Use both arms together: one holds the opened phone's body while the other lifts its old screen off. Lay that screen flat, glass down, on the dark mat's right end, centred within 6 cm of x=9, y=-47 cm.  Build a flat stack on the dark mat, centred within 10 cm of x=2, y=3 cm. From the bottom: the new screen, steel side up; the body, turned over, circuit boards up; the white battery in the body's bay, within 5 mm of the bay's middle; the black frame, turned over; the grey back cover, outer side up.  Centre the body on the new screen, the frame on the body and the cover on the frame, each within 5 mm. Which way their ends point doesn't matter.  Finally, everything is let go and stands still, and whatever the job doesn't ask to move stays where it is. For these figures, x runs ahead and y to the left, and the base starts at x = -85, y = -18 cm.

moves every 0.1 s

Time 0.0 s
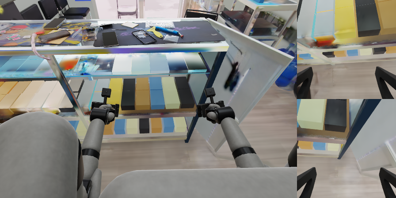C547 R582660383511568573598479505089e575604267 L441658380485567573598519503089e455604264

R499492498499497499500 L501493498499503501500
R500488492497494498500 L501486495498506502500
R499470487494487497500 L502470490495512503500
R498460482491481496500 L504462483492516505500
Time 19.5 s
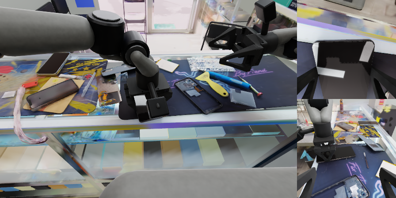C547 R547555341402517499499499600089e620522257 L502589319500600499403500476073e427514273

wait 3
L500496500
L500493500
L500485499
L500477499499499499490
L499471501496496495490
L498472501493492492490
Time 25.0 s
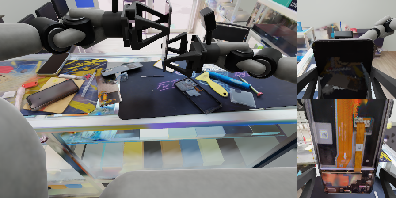C547 R511556340400499499499501600089e617539272 L513535340600500501501502400073e419518264

hold
hold
hold
R501499501500500500495
R501499501500500500495
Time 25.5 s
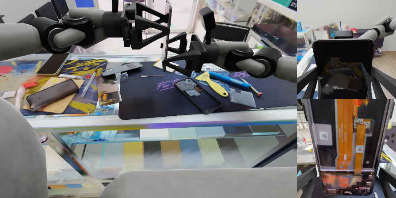C547 R511555340400499499499501600086e617539272 L513535340600500501501502400073e419518264

R501500500500500500490
R500500500500500500490
R500500500500500500490
R500500500500500500490
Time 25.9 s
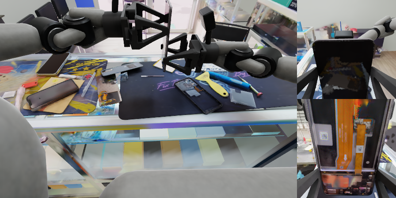C547 R511555340400499499499500600073e617539272 L513535340600500501501502400073e419518264

R500500500500500500490
R500500500500500500495
R500500500500500500495
R500500500500500500495
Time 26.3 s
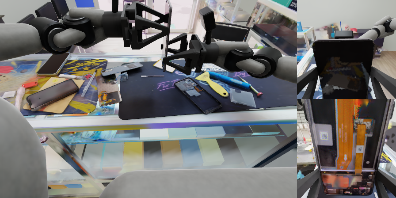C547 R511555340400499499499501600072e617539272 L513535340600500501501502400073e419518264

R500500500500500500505
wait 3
R499500500
R497500500
R495500500
R495500500 L499499500
R496500500 L499498500
R498504500 L500491500
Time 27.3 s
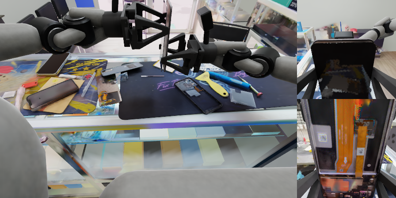C547 R509555340400499499499501600072e616540273 L513535340600500501501501400073e419518264

R499508500 L499484501
R499513500 L499472500
R499517500 L500462500
R500523500 L500454500
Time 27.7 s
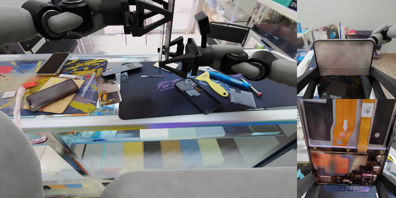C547 R509560340400500499499500600072e616542273 L514526340600499500500499400073e420515263

R501525500 L499454500
R500519500 L497461500
R499516499 L496464502
R500512499 L496472502
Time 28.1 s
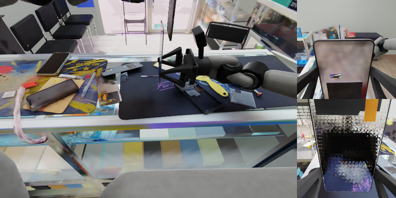C547 R509567340400501499499500600072e615546273 L514511340600499500500499400073e421510261

R500509500 L497480501
R500504500 L498492501
R499502499 L497495502
L497497501
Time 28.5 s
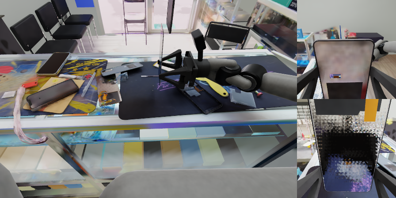C547 R509568340400500500500501600072e615547274 L514509340600500500500500400073e421509260

L497497501
L498497501
L498497500
L498497501
L499498500
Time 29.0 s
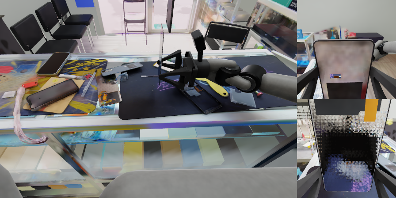C547 R509568340400500499499500600072e615547274 L514508340600500500500500400073e421509260

hold
hold
hold
R508500500
R515499500
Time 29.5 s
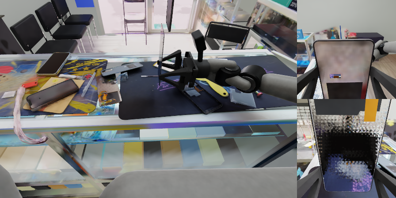C547 R509568339400499498498500600072e616546273 L514508340600500500500500400073e421509260

R533498502500501498500
R548498504501501496500
R560500508502500488500
R564503509503499482500
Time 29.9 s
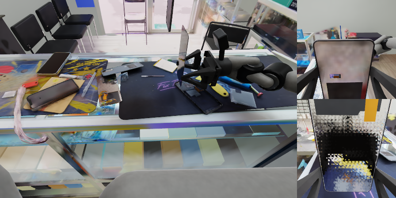C547 R528570340400509496496499600072e619538267 L514508340600500500500500400073e421509260

R566503511504498477500
R565502513505498474500
R564504512504497473500
R565503512505497473500 L500501500
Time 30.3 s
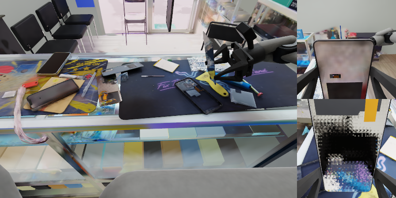C547 R554573345410543493490495599072e620528263 L514508340600500500500500400073e421509260

R565502513505497474500 L500507500
R564502512504497474500 L500513500
R563503512504498474500 L500520500
R563502512505497474500 L500529501
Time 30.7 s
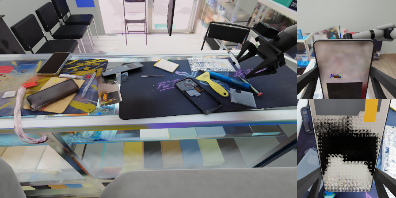C547 R582577349433574493483495598072e620525262 L514512340600499499499501400073e421510261

R563501512505497474500 L498532502
R561501512505496475500 L499531501
R560501512505496475500 L499531501
R561501513505496475500 L499531501
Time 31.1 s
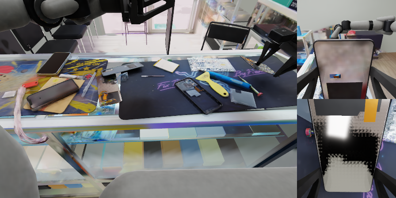C547 R609579354466594495476497597072e619526265 L514523340600500499499501400073e420514262

R559501513505496475500 L499531501
R557502513505496476500 L499530502
R542507510504497482500 L500529501
R531511507503498488500 L500528501
